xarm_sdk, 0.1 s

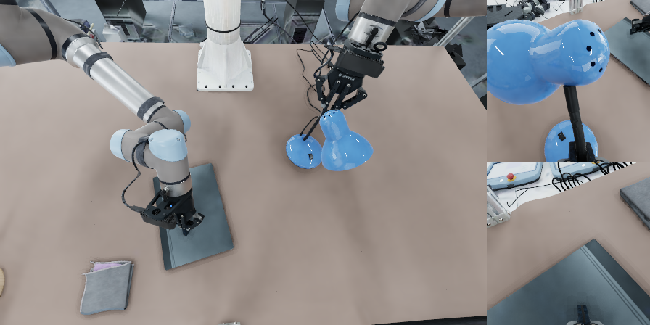R 724 -134 45, 52 -1 -86, -33 -93 -18, 0. L 463 273 265, 38 -19 -91, -44 -90 0, 13. Camera 803 6 704, -42 7 -91, 6 100 5
right.set_servo_cartesian([724.1, -134.5, 45.1, -168.0, -28.9, -25.2])
right.set_gripper_position(0)
left.set_servo_cartesian([463.1, 273.3, 264.6, -179.9, -25.0, -26.4])
left.set_gripper_position(130)

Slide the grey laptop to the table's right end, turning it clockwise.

right.set_servo_cartesian([709.1, -190.5, 46.7, -159.3, -16.6, -47.4])
left.set_servo_cartesian([463.0, 273.3, 264.6, -180.0, -25.1, -26.3])
left.set_gripper_position(0)
